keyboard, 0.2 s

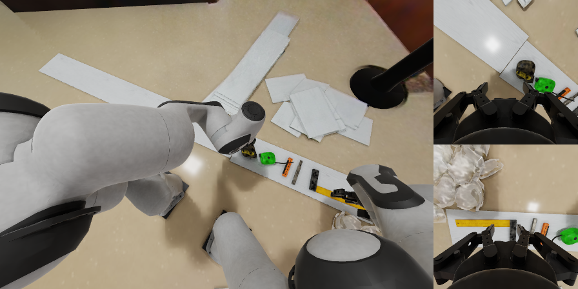R 552 666 -19, 0 100 0, -93 0 38, 55. L 102 663 215, 0 100 0, 98 0 21, 85. Camera 830, 0 94 33, 100 0 0

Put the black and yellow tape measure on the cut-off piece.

esc
